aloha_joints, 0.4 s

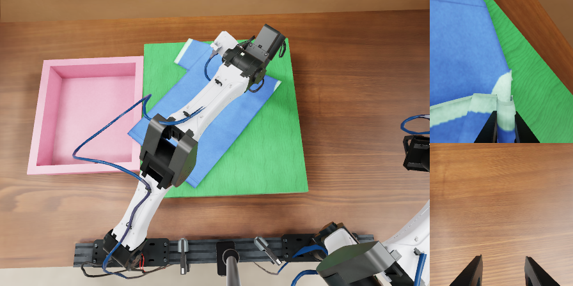R joints -55 68 60 -54 -28 -40, 224 -432 212, 63 -9 -77, -14 -99 0, 33. L joints -38 141 129 -48 -28 -81, 508 -58 124, 65 7 -76, 60 -66 45, 11. Camera 18 18 885, 31 0 -95, -3 -100 -1
[-0.669, 2.457, 2.259, -0.843, -0.487, -1.415, 0.12, -0.953, 1.181, 1.053, -0.935, -0.489, -0.690, 0.36]

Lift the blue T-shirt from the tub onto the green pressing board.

[-0.669, 2.456, 2.258, -0.843, -0.487, -1.416, 0.35, -0.953, 1.181, 1.053, -0.935, -0.489, -0.689, 0.35]
